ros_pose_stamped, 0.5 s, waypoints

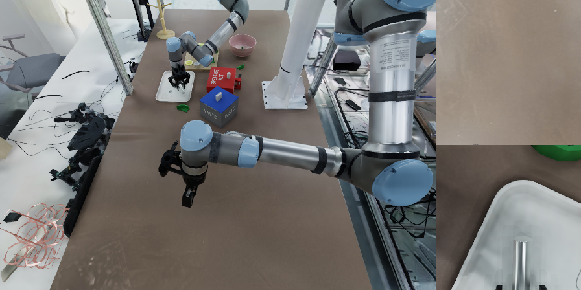R 654 -28 29, 0 0 -100, 92 39 0, 42. L 475 804 275, 11 5 -99, -21 -97 -7, 87. Camera 377 1125 1005, 2 -58 -81, -100 -3 0
right_pose: {position: {x: 0.6536, y: -0.0284, z: 0.0287}, orientation: {x: 0.552, y: 0.834, z: -0.001, w: 0.000}}
right_gripper: {position: 0.0417}
left_pose: {position: {x: 0.4748, y: 0.8044, z: 0.2755}, orientation: {x: -0.992, y: 0.108, z: -0.054, w: 0.030}}
left_gripper: {position: 0.0871}

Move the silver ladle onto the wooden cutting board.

right_pose: {position: {x: 0.6536, y: -0.0287, z: 0.0261}, orientation: {x: 0.552, y: 0.834, z: -0.001, w: 0.000}}
right_gripper: {position: 0.0416}
